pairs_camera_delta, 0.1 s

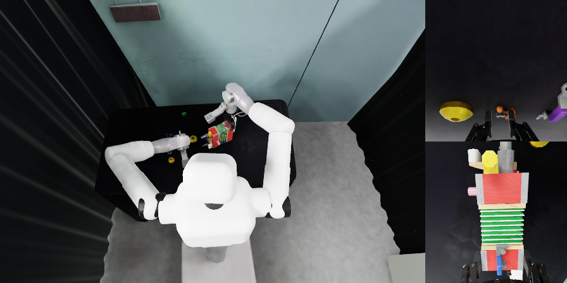R 92 -99 1332, 0 48 88, -48 -77 42, 60. L -188 -3 1432, -12 -2 99, -97 21 -11, 26. Camera 1278, 0 -48 -88

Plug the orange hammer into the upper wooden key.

R: position x=+0 y=+0 z=+0 rotation rx=+0.0 ry=+0.0 rz=+0.1 grip=-40 | L: position x=-1 y=+1 z=+8 rotation rx=-0.2 ry=-0.1 rz=+0.3 grip=+1
